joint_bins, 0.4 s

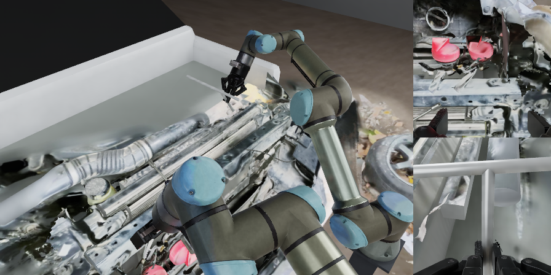R joints 64 -37 27 -58 -56 49, 781 -373 198, -3 64 -76, 99 12 6, 12. L joints 72 -127 112 -103 -83 -14, 369 363 367, 48 -1 -88, 3 100 0, 87. Camera -18 610 993, 53 -57 -63, -73 -69 0

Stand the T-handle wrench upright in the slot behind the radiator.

125 124 137 144 146 118 0 128 128 128 128 128 128 254
